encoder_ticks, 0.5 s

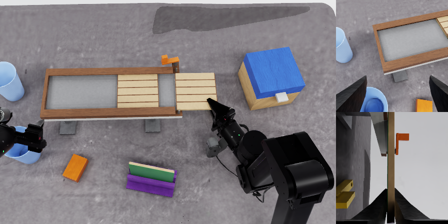R joints 11 112 24 90 -18 -90, 406 -190 102, 89 46 1, -1 1 100, 7. L joints -2 61 59 -40 9 9, 311 262 233, 73 -22 -64, -28 -96 0, 72. Camera -13 -14 928, 43 -6 -90, -6 -100 4
2171,3322,2322,3069,1842,1020,7,2021,2736,2719,1597,2150,2146,72

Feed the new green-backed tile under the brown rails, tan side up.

2208,3324,2332,3056,1882,1019,0,2021,2736,2719,1597,2150,2146,72
